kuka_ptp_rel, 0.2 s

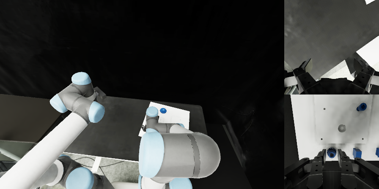R joints -179 -88 139 -140 -90 17, 359 -109 38, 0 0 -100, -27 -96 0, 26. L joints -204 -117 115 -90 -89 18, 336 247 307, 3 0 -100, -68 -74 -2, 85. Camera -127 -43 964, 70 1 -71, 3 -100 3

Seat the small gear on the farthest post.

R: PTP_REL {A1 -0.02, A2 -0.14, A3 0.07, A4 -0.03, A5 0.03, A6 -0.02}
R: GRIP(0.3)
